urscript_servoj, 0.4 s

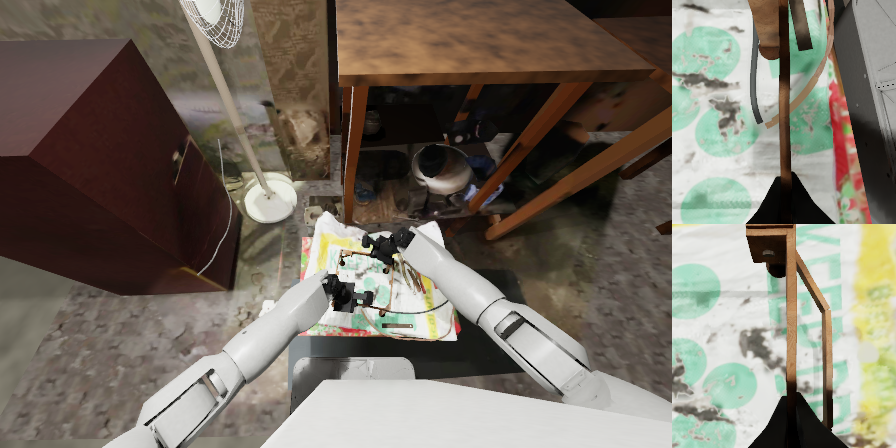R joints -21 -22 46 62 14 -17 49, 544 -81 164, 9 46 -89, 98 -19 0, 4. L joints 7 25 -50 -82 -28 15 56, 353 1 160, -11 -46 -88, -98 20 2, 4. Torso joints -371. Base. Camera 161 62 1072, 51 1 -86, 0 -100 -1
servoj([-0.3669, -0.3921, 0.7960, 1.0740, 0.2512, -0.2964, 0.8605]) # right
rq_move(245) # right
servoj([0.1268, 0.4414, -0.8701, -1.4281, -0.4951, 0.2584, 0.9818]) # left
rq_move(245) # left
set_torso([-0.371])
set_base([0.000, 0.000, 0.0000])

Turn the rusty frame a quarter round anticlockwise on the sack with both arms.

servoj([-0.4840, -0.3328, 0.9052, 0.9372, 0.3143, -0.0952, 0.9737]) # right
rq_move(255) # right
servoj([0.0141, 0.3862, -0.7879, -1.4833, -0.4690, 0.4569, 0.8361]) # left
rq_move(255) # left
set_base([0.000, 0.000, 0.0001])
